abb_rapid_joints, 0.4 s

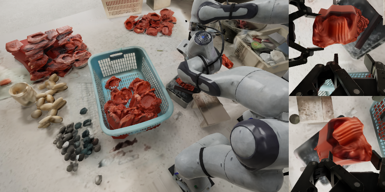R joints 5 9 12 -102 18 95 37, 484 -68 319, -36 25 -90, 44 90 7, 74. L joints -3 -27 -28 -143 -30 142 -72, 427 18 347, 33 -32 -89, -78 43 -45, 54. Camera -19 605 1035, 48 -30 -82, -53 -85 0
T_ROB_R: MoveAbsJ [4.7,9.3,12.5,-102.0,18.3,94.9,37.4], vmax, fine, tool0;
T_ROB_R: g_MoveTo 73.9;
T_ROB_L: MoveAbsJ [-3.5,-27.4,-27.8,-143.3,-30.4,142.3,-71.7], vmax, fine, tool0;
T_ROB_L: g_MoveTo 54.4;

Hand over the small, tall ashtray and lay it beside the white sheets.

T_ROB_R: MoveAbsJ [-1.7,-7.4,6.0,-123.7,12.5,91.4,19.7], vmax, fine, tool0;
T_ROB_R: g_MoveTo 34.4;
T_ROB_L: MoveAbsJ [-1.8,-26.2,-25.4,-139.0,-25.3,135.3,-65.7], vmax, fine, tool0;
T_ROB_L: g_MoveTo 69.0;
